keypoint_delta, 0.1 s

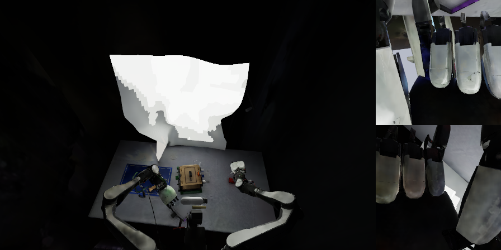R 348 1137 482, -29 96 4, -14 0 -99, 45, tips 43 107 71, 46 36 77, 26 76 6, 41 75 -7, 54 72 -21. L -137 1150 328, -42 84 -34, 72 8 -69, 25, tips 45 -96 67, 45 -45 69, 25 -71 7, 30 -78 -18, 50 -69 -22. Camera 1209, 0 77 64, 100 -1 0

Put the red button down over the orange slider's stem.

R490509493497500506492498495t500500500i500500500 L500500500503500497496499503t500501500i500499500r500500500
